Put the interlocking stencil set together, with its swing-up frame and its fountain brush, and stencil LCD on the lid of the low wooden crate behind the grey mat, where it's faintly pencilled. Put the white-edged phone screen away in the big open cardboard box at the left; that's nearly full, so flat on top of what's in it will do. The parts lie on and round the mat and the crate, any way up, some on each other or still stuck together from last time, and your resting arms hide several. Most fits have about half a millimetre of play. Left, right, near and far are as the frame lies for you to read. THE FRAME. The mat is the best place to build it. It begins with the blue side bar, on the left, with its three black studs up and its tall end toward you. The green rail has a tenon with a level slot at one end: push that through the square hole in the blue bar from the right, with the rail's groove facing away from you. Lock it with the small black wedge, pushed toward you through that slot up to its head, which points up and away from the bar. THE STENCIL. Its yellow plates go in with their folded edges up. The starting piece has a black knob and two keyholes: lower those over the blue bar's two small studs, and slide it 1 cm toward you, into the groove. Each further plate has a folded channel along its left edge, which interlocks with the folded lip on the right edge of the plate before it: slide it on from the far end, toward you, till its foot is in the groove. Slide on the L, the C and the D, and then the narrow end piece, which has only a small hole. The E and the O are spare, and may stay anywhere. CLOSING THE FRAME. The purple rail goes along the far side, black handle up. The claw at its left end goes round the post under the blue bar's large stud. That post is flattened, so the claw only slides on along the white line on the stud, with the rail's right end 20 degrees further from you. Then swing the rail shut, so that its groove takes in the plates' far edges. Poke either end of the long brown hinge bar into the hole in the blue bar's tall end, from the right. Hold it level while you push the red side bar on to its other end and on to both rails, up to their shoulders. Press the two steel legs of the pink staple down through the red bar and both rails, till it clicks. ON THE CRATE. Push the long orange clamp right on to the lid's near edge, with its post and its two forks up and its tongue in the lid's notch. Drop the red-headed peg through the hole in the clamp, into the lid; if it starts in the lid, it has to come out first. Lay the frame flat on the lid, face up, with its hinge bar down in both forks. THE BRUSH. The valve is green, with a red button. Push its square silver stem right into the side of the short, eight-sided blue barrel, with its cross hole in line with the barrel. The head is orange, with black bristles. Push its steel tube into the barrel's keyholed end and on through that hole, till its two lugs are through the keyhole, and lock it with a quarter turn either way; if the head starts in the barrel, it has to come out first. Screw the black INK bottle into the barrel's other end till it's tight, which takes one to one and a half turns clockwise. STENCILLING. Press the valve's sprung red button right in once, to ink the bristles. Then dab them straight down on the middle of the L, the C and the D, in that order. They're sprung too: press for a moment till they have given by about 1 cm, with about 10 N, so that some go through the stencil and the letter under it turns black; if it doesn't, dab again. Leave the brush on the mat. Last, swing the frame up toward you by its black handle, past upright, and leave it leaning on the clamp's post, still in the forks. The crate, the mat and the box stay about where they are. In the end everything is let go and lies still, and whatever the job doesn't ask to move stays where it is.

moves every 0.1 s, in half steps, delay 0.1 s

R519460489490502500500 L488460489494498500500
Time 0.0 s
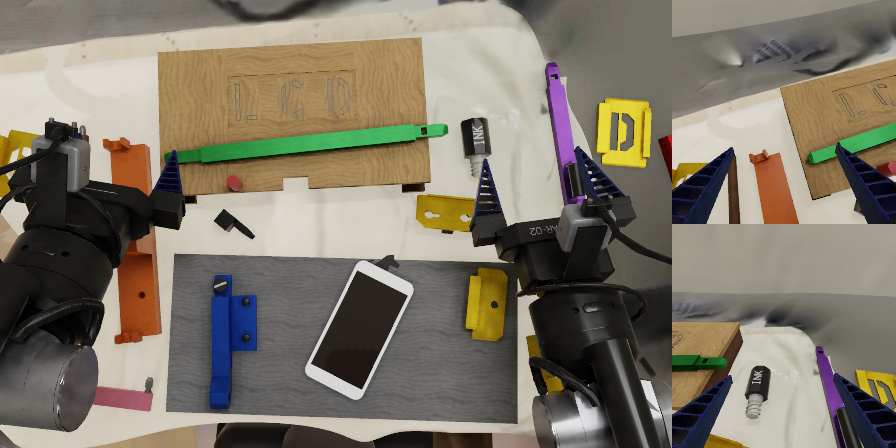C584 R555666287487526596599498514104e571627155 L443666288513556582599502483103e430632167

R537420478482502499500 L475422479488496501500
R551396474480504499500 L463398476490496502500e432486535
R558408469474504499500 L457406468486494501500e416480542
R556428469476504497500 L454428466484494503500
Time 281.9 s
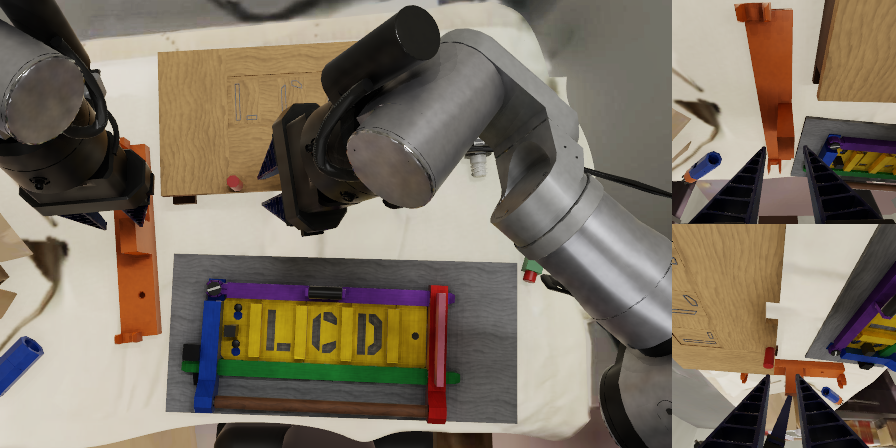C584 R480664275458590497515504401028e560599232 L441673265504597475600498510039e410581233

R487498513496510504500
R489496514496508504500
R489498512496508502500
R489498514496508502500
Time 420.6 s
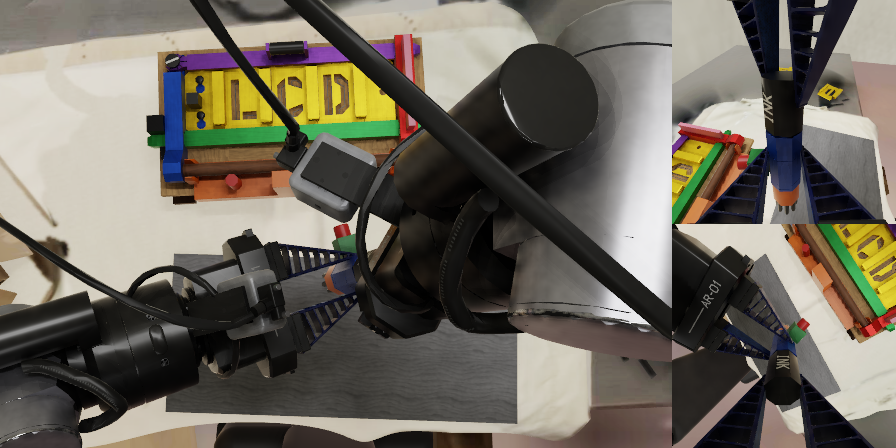C584 R509627252472596493550520584032e583564235 L507639251591530529531500405032e392610190

R500500500500500500469
R500500500500500500469
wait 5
R500500500492526500490
R500504500486554497490
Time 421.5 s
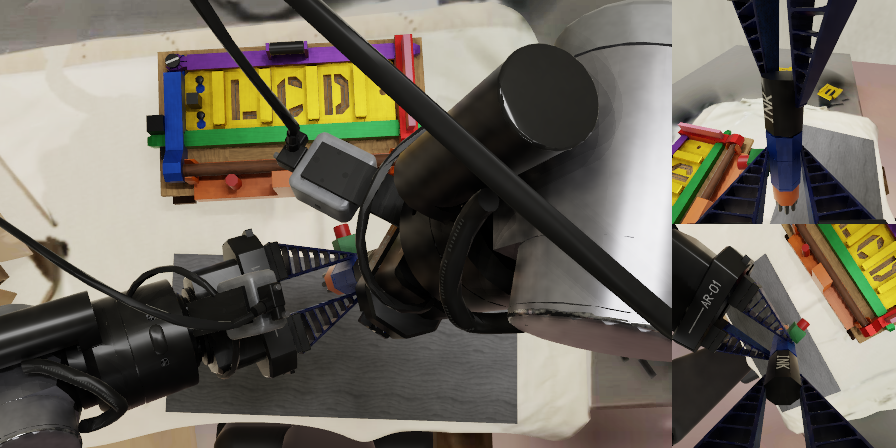C584 R509627252472596493553521582032e583564235 L507639251591530529531500405032e392610190

R498506500482560495490
R498508500482560495490
R498506500482560497490
R500504500482560497490 L502496500
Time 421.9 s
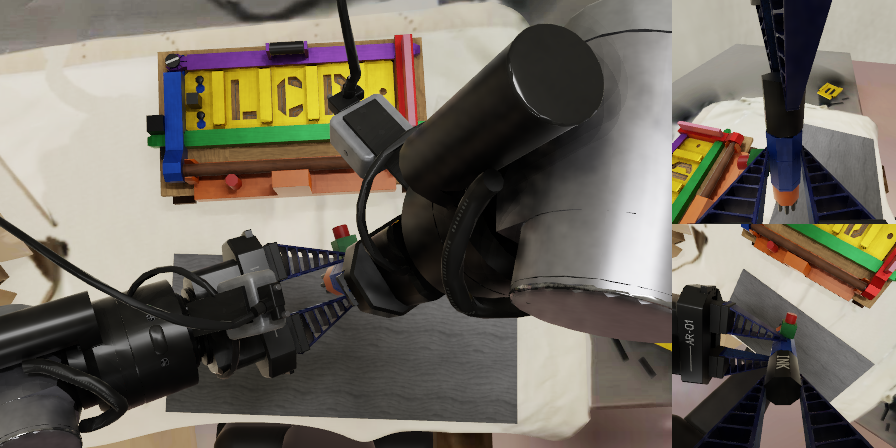C584 R508628252472596494584527548032e584564235 L507640251590531529531500405032e392610190

R500502500482560495490 L502496500
R500502498482560495490 L502496500
R500502498482560497490 L502496500
R500502498482560497490
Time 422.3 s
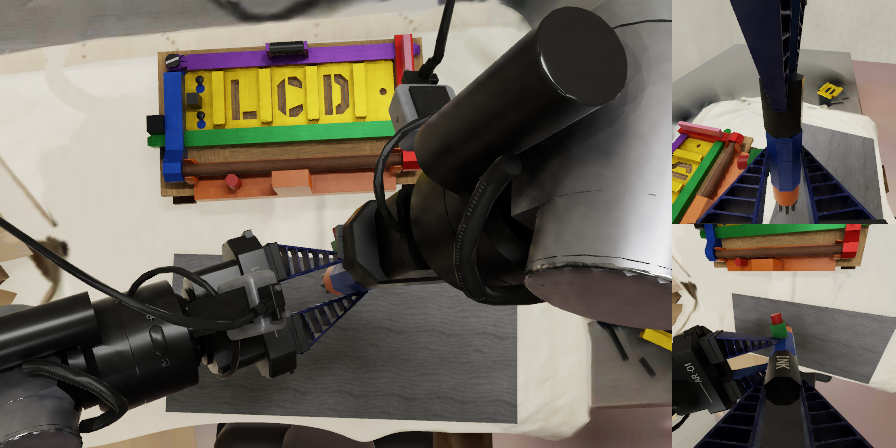C584 R508628252472596494596528501032e585564234 L507639251590531529531500405032e392610190

R500500500500500500490
R500500500500500500490
R498500500496516498490
R500500500498508500490
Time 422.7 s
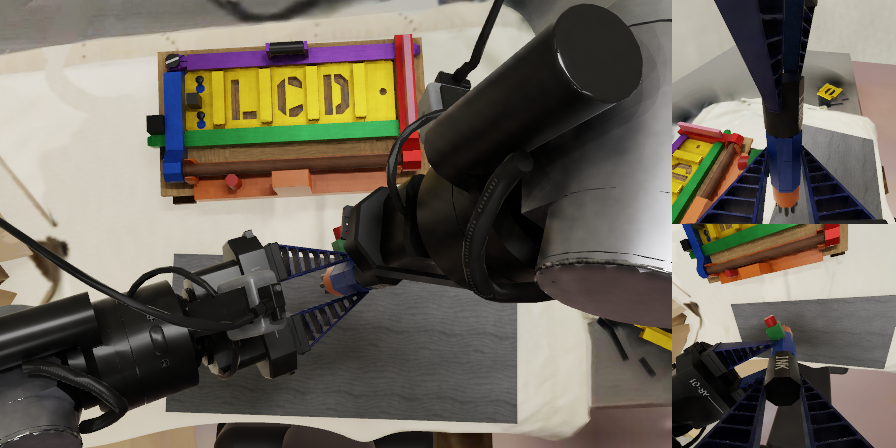C584 R508628252473596494595526486032e586564234 L507639251591531529531500405032e392610190

hold
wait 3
R498500500500500500518
R498500500500500500518
R506480502498504504515
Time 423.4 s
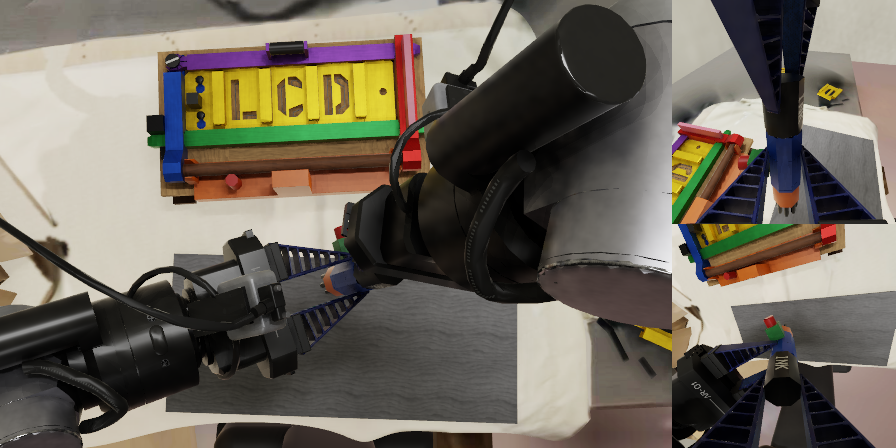C584 R508627252472596494595526484040e586563233 L507639251591530529531500405032e392610190

R514458505496506506500
R512476509491516514531
R504502506487522519531
R506520502481524519518
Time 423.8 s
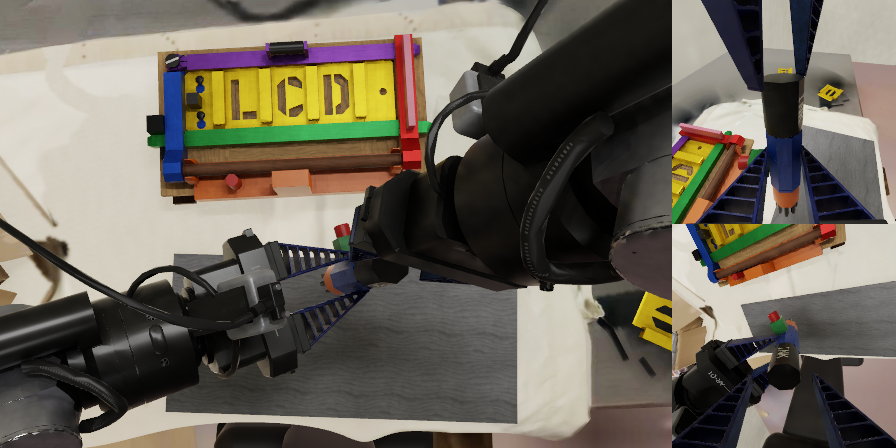C584 R510623253464593492591532474070e590563231 L507639252591530530531500405032e392610190

R502518504481524521500
R502518506481524521500
R504516506479524519500
R504516506479522519500
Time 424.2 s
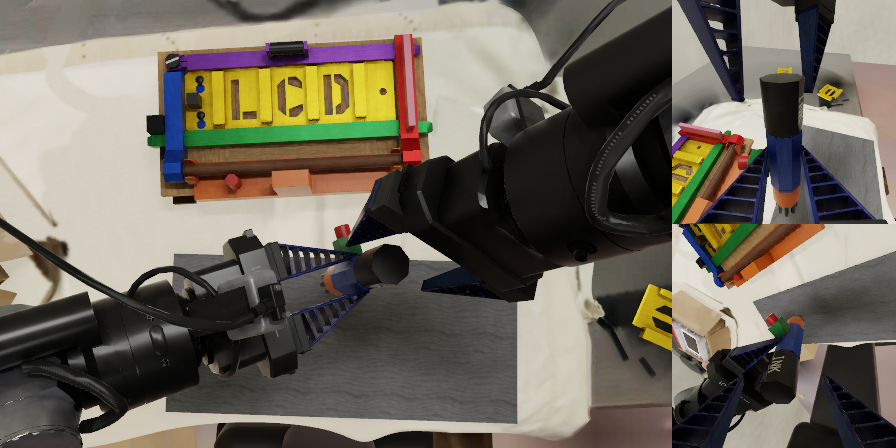C584 R510627253449585486579540453080e596569226 L507639251591530529531500405032e392610190

R504518506479522519500
R504518504477522519500
R504518504475520519500
R504518506475518519500
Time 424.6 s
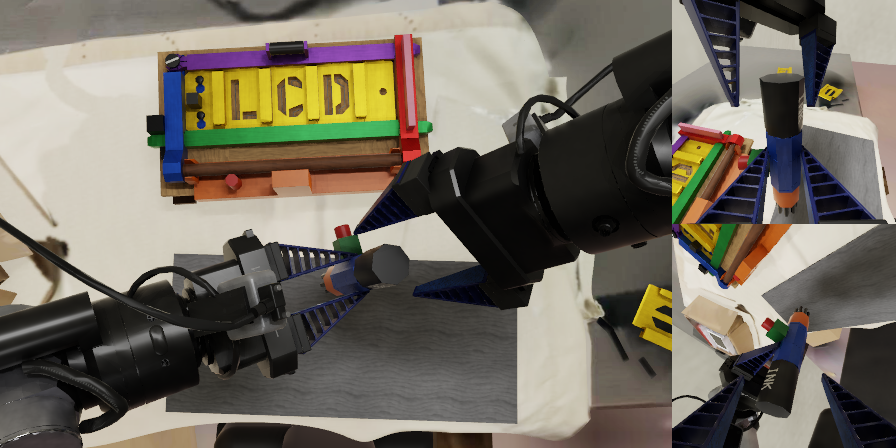C584 R510630254435574482564541435080e600576222 L507639251591530529531500405032e392610190

R502518506475518519500
R502518506473518517500
R502518506473516517500
R502518504471514517500
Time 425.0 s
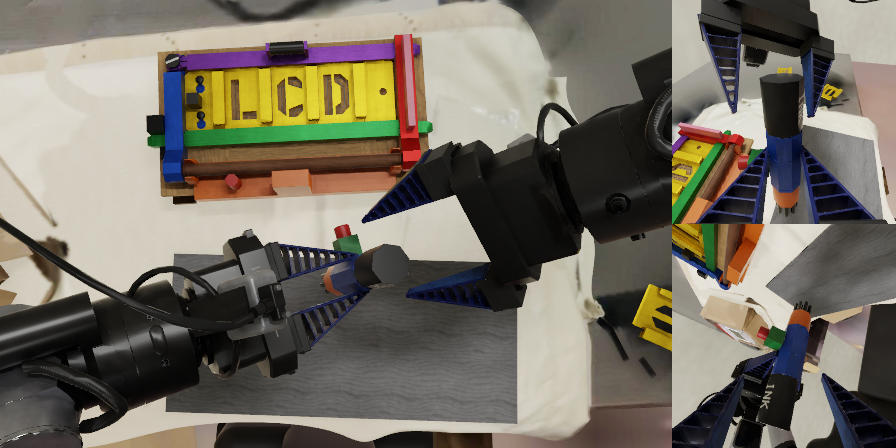C584 R510634255422558478548533419080e599584219 L507639251591530529531500405032e392610190

R504518504471514517500
R504518504471514517500
R504518504469514517500
R502510504483506511500
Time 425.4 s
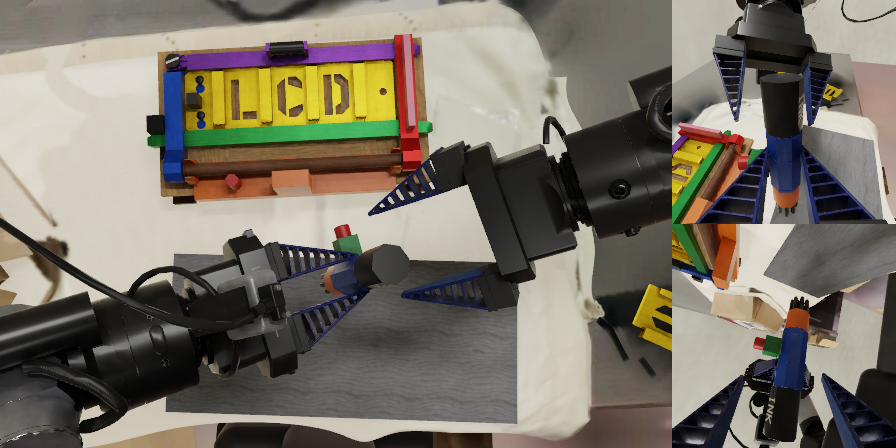C584 R510637256413543475535518408080e596591218 L507639251591530529531500405032e392610190

R502510504486504509500
R500508502479506511500
R502512502481506511500
R502512502481506511500
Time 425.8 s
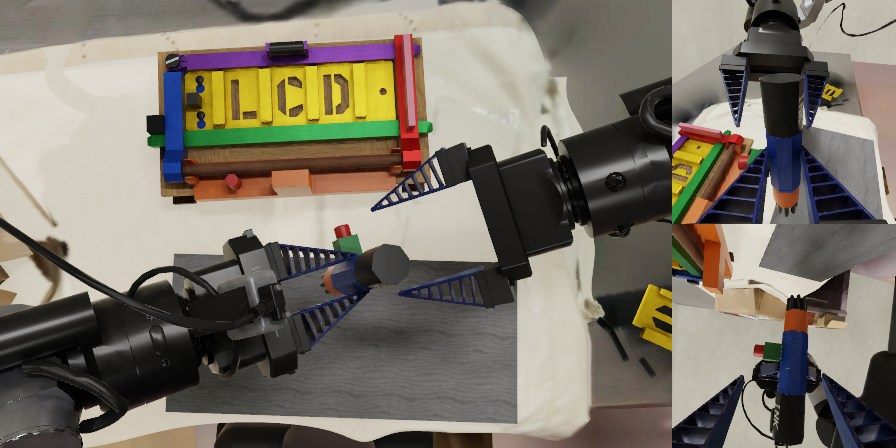C584 R510639256410534474531510406080e592596219 L507639251591530529531500405032e392610190

R502512502477506511500
R502512502480504509500
R502506502490502506500
hold
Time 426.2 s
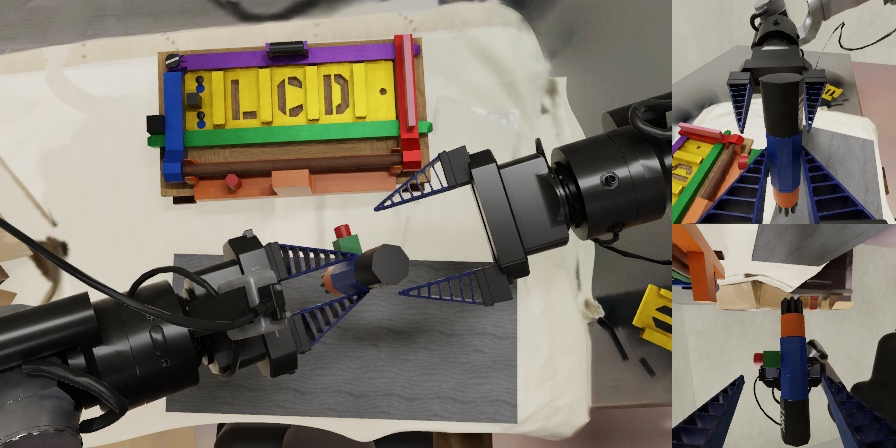C584 R511641256407524473527499404080e587600220 L507639251591530529531500405032e392610190

hold
hold
hold
hold
hold
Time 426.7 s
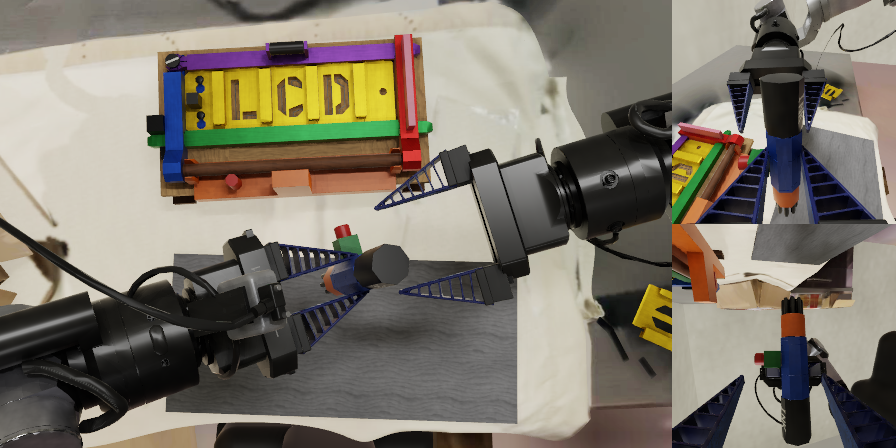C584 R511641257407524473527499404080e587600220 L507639251591530529531500405032e392610190

hold
R484502497
R472504493502500498500
R475504489
R482506491
R484508493
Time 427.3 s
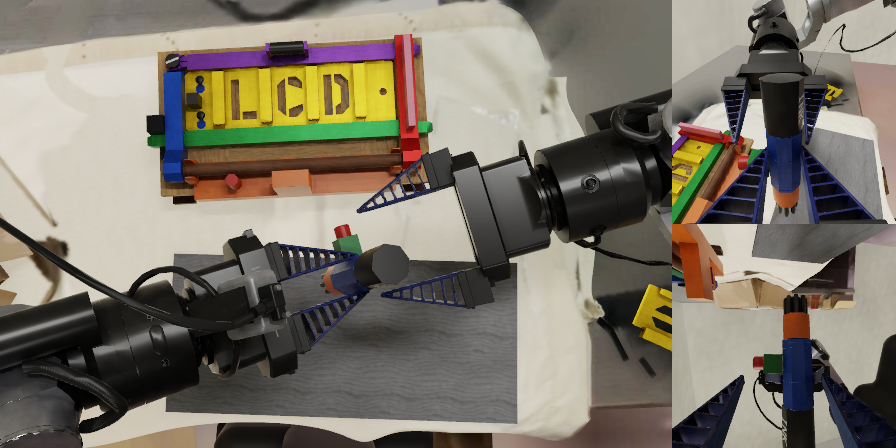C584 R506641256407524474527500404080e587601219 L507639251591530529531500405032e392610190

R484506493
R486506493
R486506493
R490506494
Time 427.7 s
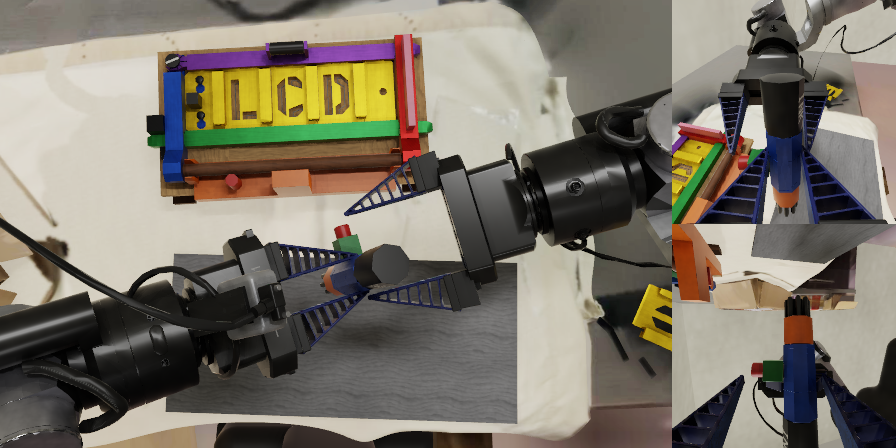C584 R503642255407524474527500404080e586601219 L507639251591530529531500405032e392610190

R492506494
R490506494
R492504496500500500460
R498504496500500500460
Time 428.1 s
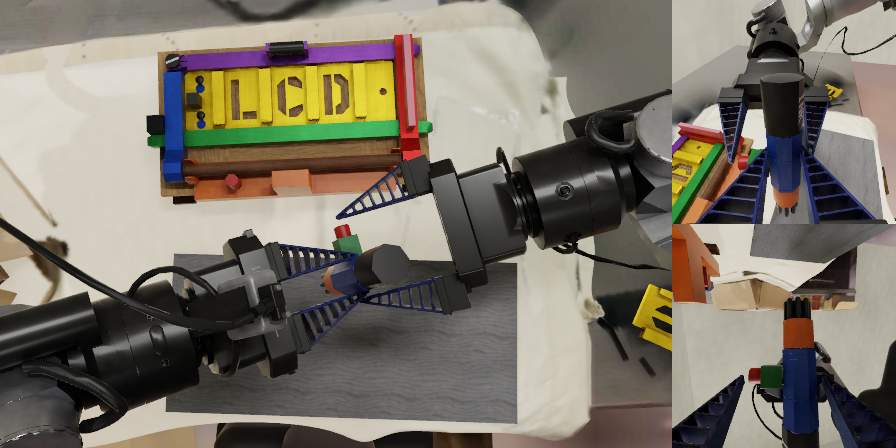C584 R502643254407524474527500404073e586602219 L507639251591530529531500405032e392610190

R500504498498500498460
R500502500498500498460
R500502500500500498460
R500502502500500500460
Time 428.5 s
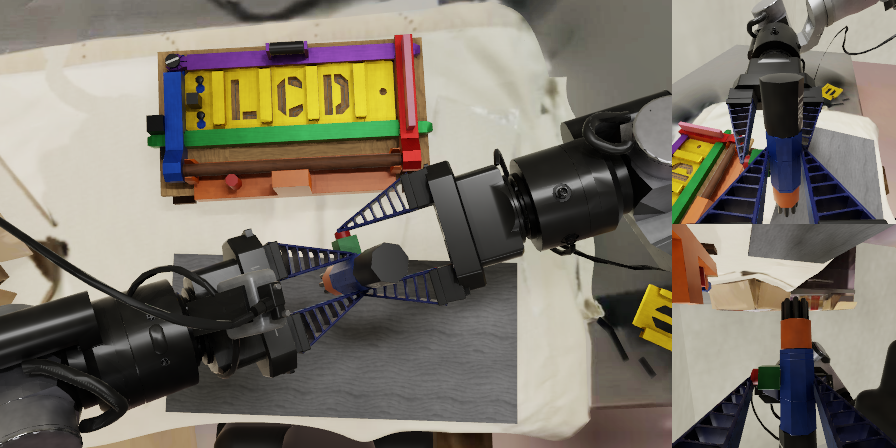C584 R501643254407524473528500404059e586602219 L507639252591531529531500405032e392610190

hold
hold
hold
hold
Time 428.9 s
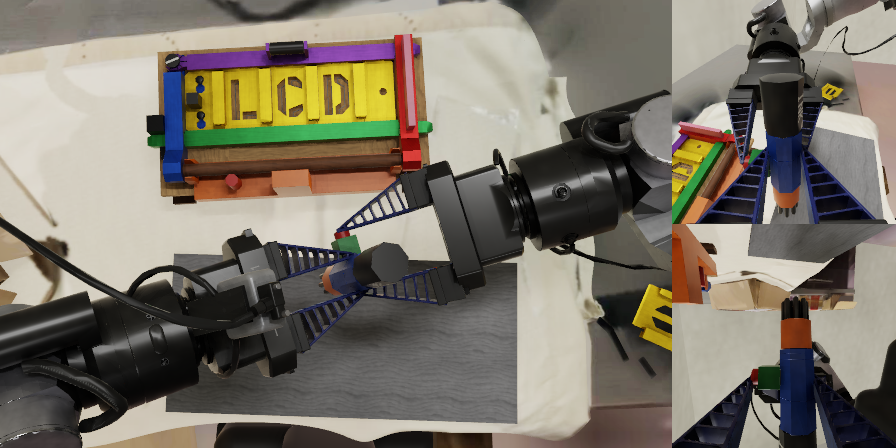C584 R501643254407524473528500404059e586602219 L507639252591531529531500405032e392610190

L500498500498500500514
L500498500498500500509
L500498500500500500507
R500496496 L498504504
R500496496 L498504502
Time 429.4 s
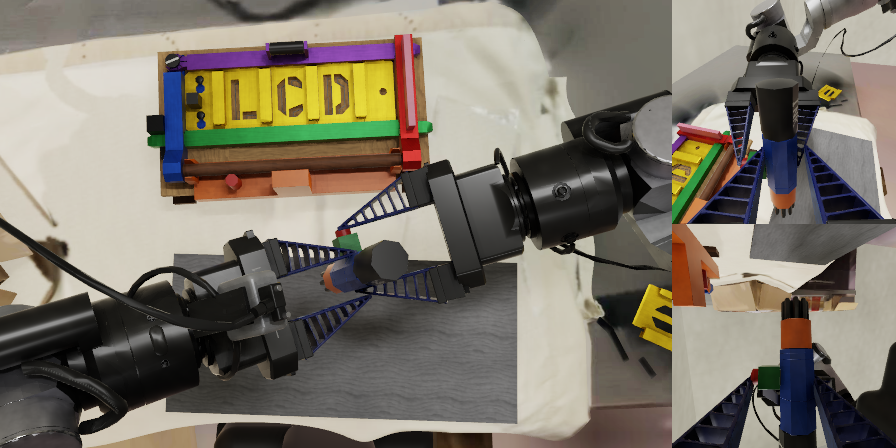C584 R502643254407525473527500404059e586602219 L507639251591530529530500405040e392609190

R500498498
L500498502495500514500
L502496502491500528500
L506484504493504530500
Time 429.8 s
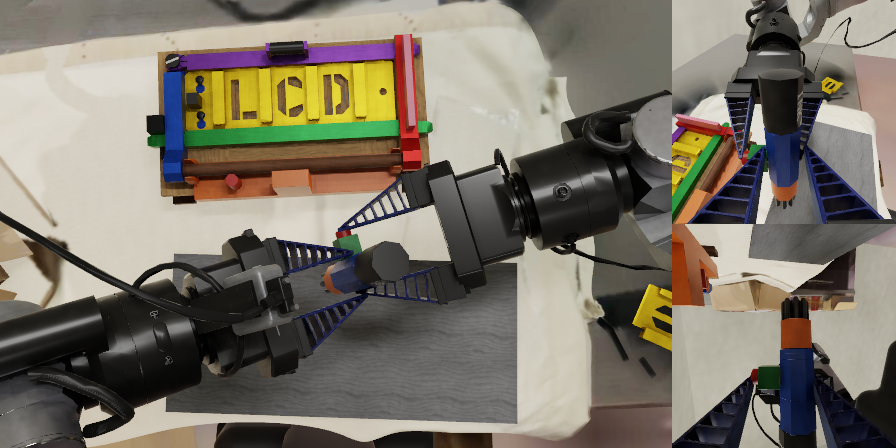C584 R502643254407525473528500404059e586602219 L506640252587541528531499405040e393609194

L506486502493504530500
L504490502493504530500
L504494500493504530500
L500500500492504532500
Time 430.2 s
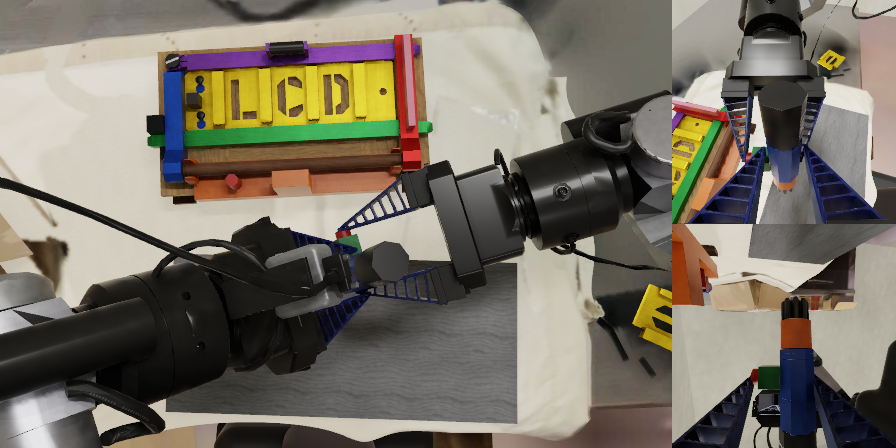C584 R502643254407525473528500404059e586602219 L507639252577559523530498405040e397607205

L500502500492504532500
L502502500495502518460
L502500500500502504460
L498502500500500500470
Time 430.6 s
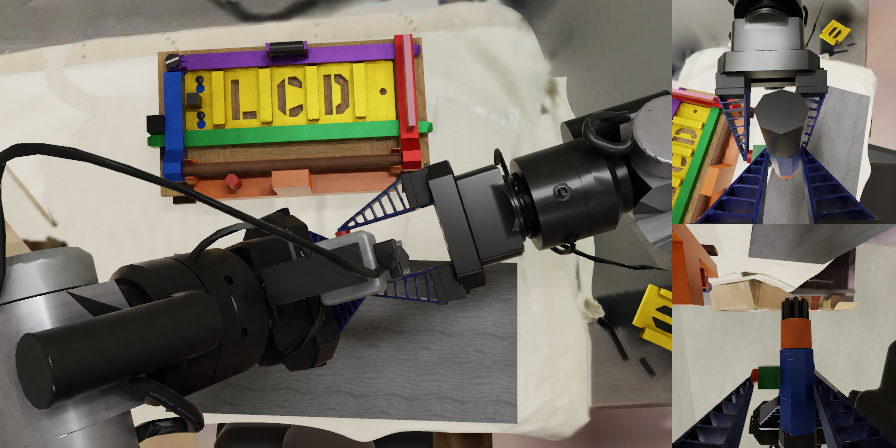C584 R502643254407524473528500404059e586602219 L507638252567572519528499404032e403603216

L500502500498500500470
L500502500498500500470
L498502500
L498502498
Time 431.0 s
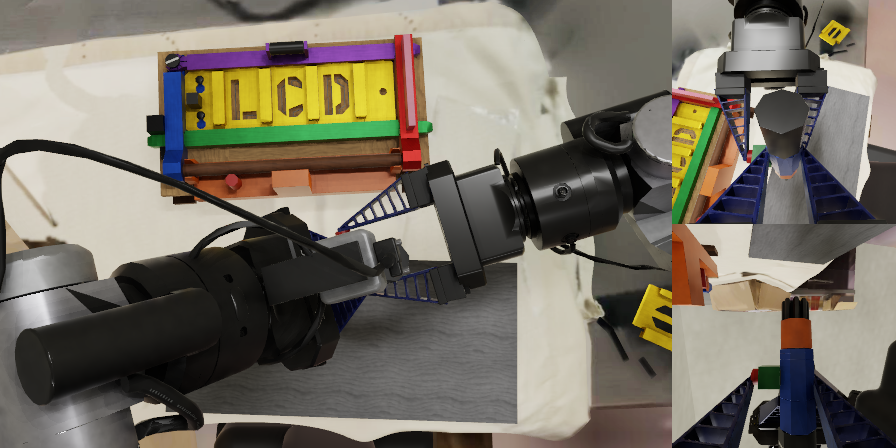C584 R502643254407524473528500404059e586602219 L507638252567572519528499404032e403603216

hold
hold
R500500500500500500520
R500500500500500500520
R500500500500500500516
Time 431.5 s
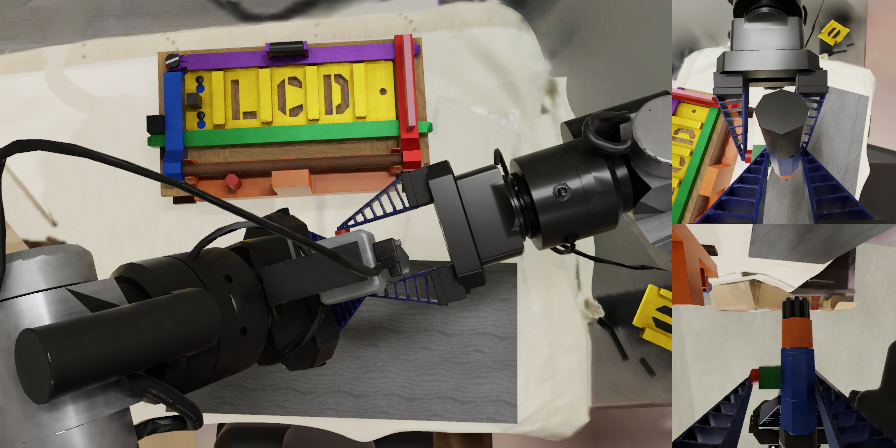C584 R502643254407524473528500404068e586602219 L507639251567572518528498404032e403603216

L502498502
hold
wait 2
R528494507
R555488515502500498500
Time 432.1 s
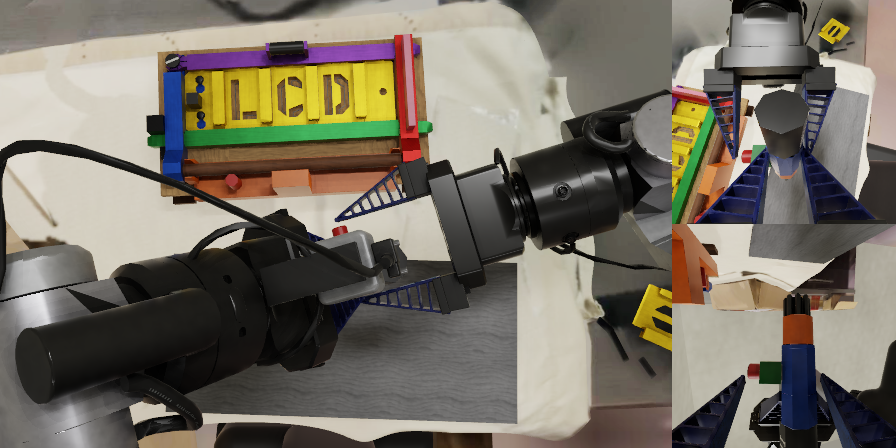C584 R502643254407524472528500404078e586602219 L506639251567572518528498404032e403603216

R553488521
R547498512515502489500
R552506506527500481500
R546506502527498481500 L477492519504490498490
